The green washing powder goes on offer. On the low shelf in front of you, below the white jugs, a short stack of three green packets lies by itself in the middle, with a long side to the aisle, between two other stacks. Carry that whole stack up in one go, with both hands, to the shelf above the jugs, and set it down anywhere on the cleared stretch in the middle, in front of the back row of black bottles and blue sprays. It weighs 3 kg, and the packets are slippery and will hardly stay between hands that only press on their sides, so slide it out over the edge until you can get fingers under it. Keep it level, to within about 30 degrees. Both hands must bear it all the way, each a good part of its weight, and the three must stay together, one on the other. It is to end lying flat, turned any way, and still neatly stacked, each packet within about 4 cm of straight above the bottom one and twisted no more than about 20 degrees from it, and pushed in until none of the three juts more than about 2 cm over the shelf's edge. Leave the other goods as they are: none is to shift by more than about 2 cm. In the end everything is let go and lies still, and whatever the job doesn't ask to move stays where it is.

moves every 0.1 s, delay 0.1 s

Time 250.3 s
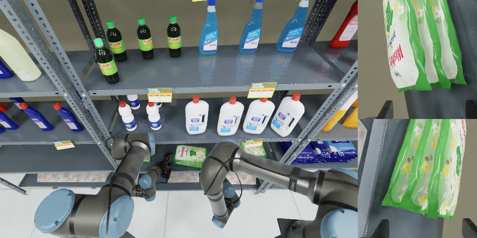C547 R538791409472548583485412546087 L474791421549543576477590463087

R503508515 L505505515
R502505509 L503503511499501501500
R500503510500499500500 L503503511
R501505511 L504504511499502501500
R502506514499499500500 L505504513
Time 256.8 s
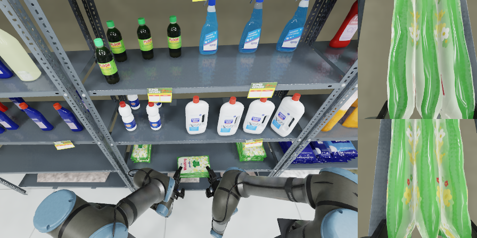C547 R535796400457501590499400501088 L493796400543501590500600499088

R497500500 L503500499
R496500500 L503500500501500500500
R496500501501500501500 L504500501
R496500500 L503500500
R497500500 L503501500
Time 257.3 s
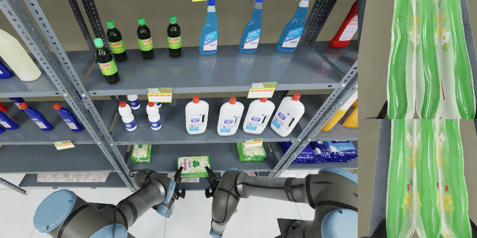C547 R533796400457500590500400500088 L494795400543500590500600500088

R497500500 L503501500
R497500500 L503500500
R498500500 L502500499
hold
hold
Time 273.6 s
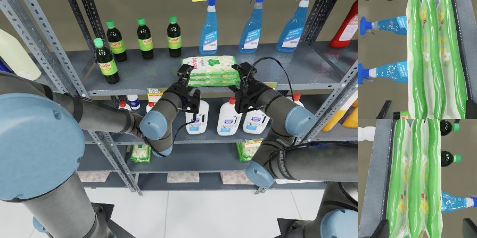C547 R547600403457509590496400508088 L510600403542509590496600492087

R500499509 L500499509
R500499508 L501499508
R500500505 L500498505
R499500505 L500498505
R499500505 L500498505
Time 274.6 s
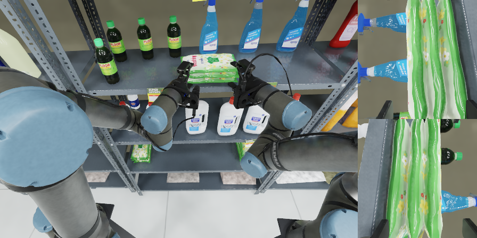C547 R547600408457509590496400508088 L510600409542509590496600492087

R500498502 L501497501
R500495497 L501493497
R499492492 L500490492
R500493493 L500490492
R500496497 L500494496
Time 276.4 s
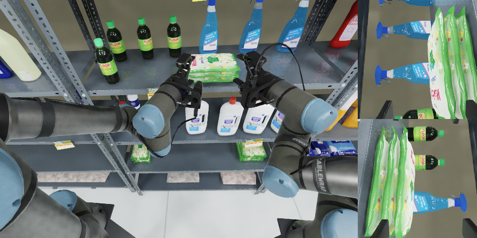C547 R547585393457508590496400507088 L510584393542509590496600492087

hold
hold
hold
hold
hold
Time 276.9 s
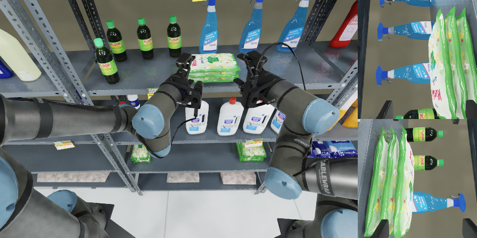C547 R547585392457508590496400508088 L510584393542509590496600492087

hold
hold
hold
hold
hold
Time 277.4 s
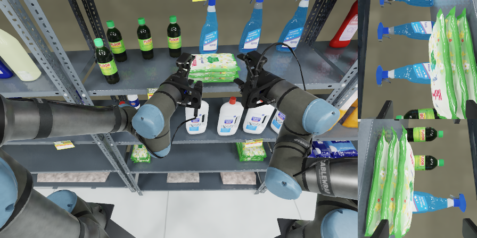C547 R547585392457509590496400508088 L510584393542509590496600492087

hold
hold
hold
hold
hold
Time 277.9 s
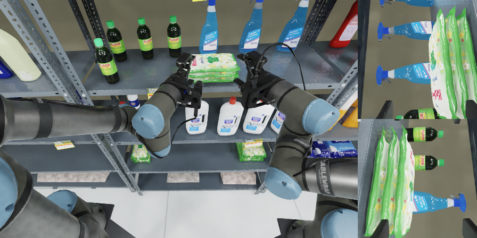C547 R547585392457509590496400508088 L510584393542509590496600492087

done
